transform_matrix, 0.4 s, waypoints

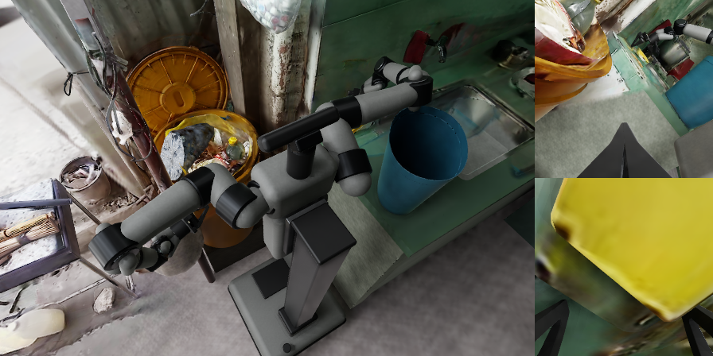R 362 -560 15, 10 -10 -99, 69 73 0, 89. L 256 203 21, 29 -96 0, -61 -18 77, 0. Base. Camera -309 272 991, 49 -27 -83, -50 -87 -1
right matrix: -0.721 0.685 0.104 0.362 0.679 0.728 -0.096 -0.560 -0.141 0.002 -0.990 0.015; gripper: 0.089
left matrix: 0.737 -0.611 0.290 0.256 0.224 -0.184 -0.957 0.203 0.638 0.770 0.001 0.021; gripper: 0.000
base: 0.000 0.000 0.000

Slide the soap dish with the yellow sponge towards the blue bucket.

right matrix: -0.720 0.691 0.069 0.334 0.686 0.723 -0.081 -0.539 -0.106 -0.011 -0.994 0.014; gripper: 0.090
left matrix: 0.737 -0.611 0.289 0.256 0.224 -0.183 -0.957 0.203 0.638 0.770 0.002 0.021
